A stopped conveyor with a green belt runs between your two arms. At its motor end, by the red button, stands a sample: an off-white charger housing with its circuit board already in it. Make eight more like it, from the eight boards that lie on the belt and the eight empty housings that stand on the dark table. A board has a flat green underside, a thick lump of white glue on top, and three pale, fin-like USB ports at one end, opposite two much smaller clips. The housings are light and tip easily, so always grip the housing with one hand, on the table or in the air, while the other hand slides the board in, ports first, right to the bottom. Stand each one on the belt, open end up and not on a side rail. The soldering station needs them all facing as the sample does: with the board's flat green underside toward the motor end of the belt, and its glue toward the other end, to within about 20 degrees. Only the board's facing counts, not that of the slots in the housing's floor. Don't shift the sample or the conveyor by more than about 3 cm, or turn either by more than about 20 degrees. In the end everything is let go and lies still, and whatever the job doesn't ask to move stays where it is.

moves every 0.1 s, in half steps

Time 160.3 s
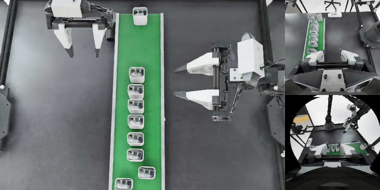C574 R518642299405531506508502600042 L463665327499570429400501502057

done
